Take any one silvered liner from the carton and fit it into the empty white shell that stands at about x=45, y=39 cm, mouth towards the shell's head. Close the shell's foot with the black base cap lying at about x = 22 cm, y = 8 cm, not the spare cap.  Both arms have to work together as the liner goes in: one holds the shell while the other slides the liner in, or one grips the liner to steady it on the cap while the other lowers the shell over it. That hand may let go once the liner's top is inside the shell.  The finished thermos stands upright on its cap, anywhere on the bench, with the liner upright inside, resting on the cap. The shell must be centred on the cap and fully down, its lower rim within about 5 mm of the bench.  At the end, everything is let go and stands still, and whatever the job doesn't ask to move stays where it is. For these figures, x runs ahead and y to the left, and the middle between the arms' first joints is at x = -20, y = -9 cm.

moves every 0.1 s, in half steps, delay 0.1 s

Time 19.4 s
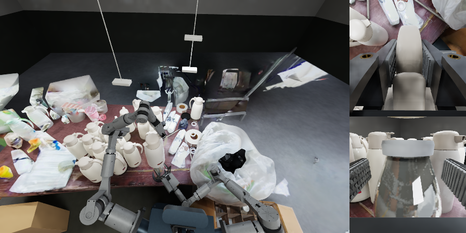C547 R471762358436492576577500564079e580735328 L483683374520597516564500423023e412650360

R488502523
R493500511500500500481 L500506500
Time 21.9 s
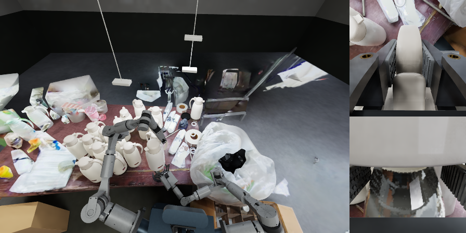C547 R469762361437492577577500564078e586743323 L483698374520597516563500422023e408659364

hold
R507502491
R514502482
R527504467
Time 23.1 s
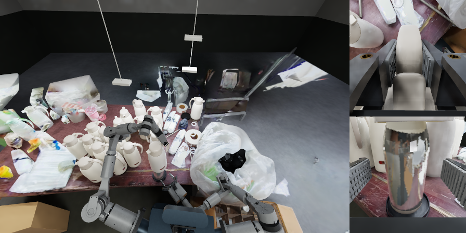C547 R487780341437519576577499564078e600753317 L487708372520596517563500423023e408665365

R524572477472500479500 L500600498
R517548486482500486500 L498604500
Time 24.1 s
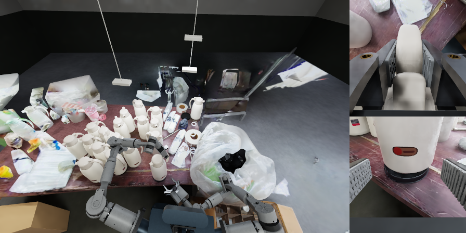C547 R491792337441537571577500564078e602754316 L487750372520597517564500423023e403695367

L502506498
hold
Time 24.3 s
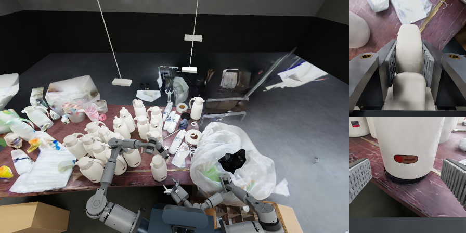C547 R491792337441537571577500564078e603755315 L487751372520597516564499423023e403696367

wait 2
L496506502
L494512503498500502490
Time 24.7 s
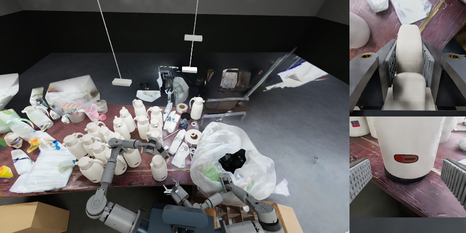C547 R491792337441537571577500564078e603755315 L487751372520597516564499423023e403696367

L494516503
L496518502498500504490
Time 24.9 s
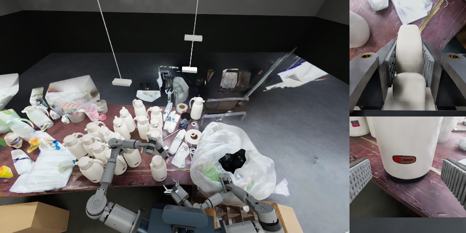C547 R491792337441538571577500564078e603755315 L486752372519597516563500423023e403697366

L496518500
L498516500
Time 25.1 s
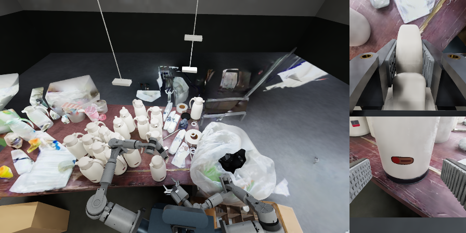C547 R491792337441538571577500564078e603755315 L486754372518597515564500423023e403698366

L498516498
L498516498e500524496
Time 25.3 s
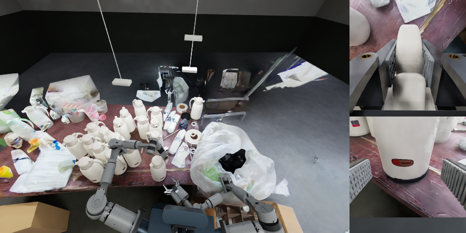C547 R491792337441538571577500564078e603755315 L485756372518597515564500423023e403699366

L500514500e500522496
L502510498
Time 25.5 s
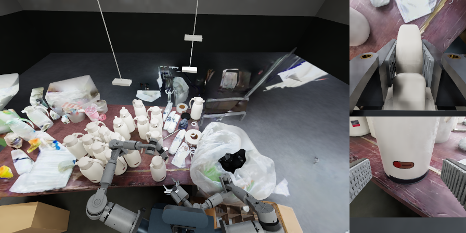C547 R491792337441538571577500564078e603755315 L485758372518597515564500423023e403701366

L500508498
L500508498
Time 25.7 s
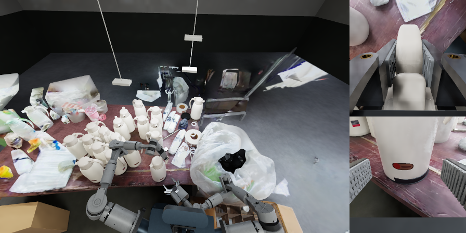C547 R491792337441538571577500564078e603755315 L485758372518597515564500423023e403702366

L498506500
hold
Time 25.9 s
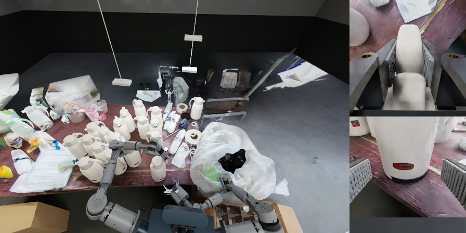C547 R491792337441538571577500564078e603755315 L486758373518597516564500423023e403702366

hold
hold
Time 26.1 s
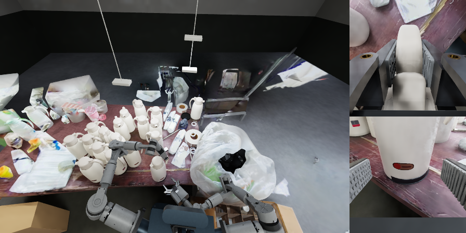C547 R491792337441538571577500564078e603755315 L486758373518597516564500423023e403702366

L502496498
L502490498
L502484500
L504480498
